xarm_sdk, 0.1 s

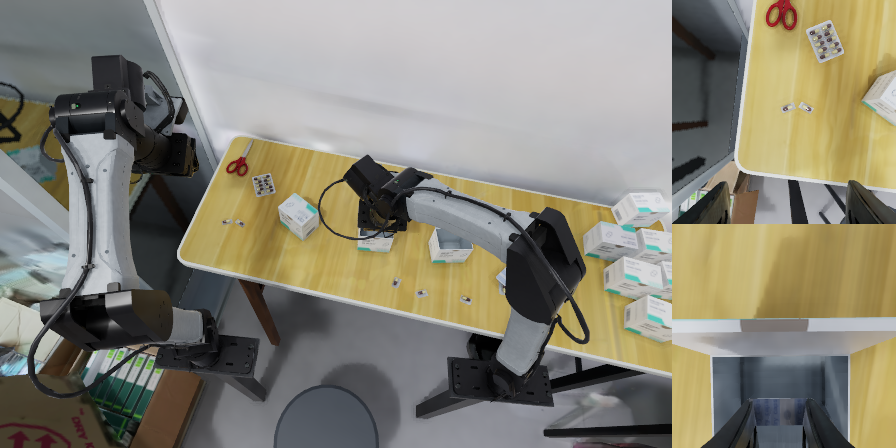R 308 -34 103, 38 2 -92, 1 -100 -1, 25. L 271 355 301, 44 -1 -90, 0 -100 2, 56. Camera -156 41 862, 51 2 -86, 9 -100 2
right.set_servo_cartesian([308.2, -33.7, 103.4, -179.2, -22.5, 0.4])
right.set_gripper_position(217)
left.set_servo_cartesian([271.5, 355.3, 301.1, 179.0, -26.3, 0.6])
left.set_gripper_position(486)

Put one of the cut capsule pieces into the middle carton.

right.set_servo_cartesian([315.7, -32.4, 69.2, -179.6, -22.1, 0.2])
right.set_gripper_position(193)
left.set_servo_cartesian([271.7, 355.4, 301.2, 179.0, -26.3, 0.6])
left.set_gripper_position(488)
